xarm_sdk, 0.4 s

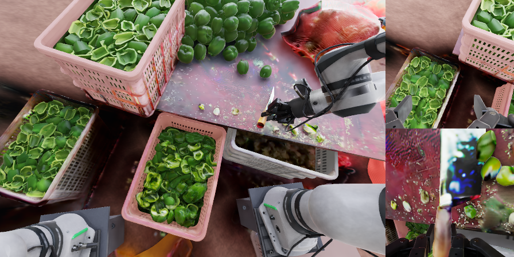R 354 -396 84, 17 54 -83, -48 -69 -55, 28. L 346 442 399, 48 1 -88, 1 -100 -1, 89. Camera 87 -8 702, 36 -10 -93, -12 -99 6
right.set_servo_cartesian([353.9, -396.4, 83.9, -146.6, 8.1, -29.5])
right.set_gripper_position(264)
left.set_servo_cartesian([346.0, 442.0, 399.4, -179.6, -28.7, 0.4])
left.set_gripper_position(850)

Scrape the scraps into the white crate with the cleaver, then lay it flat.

right.set_servo_cartesian([355.6, -363.1, 137.1, -146.9, 8.2, -27.1])
right.set_gripper_position(0)
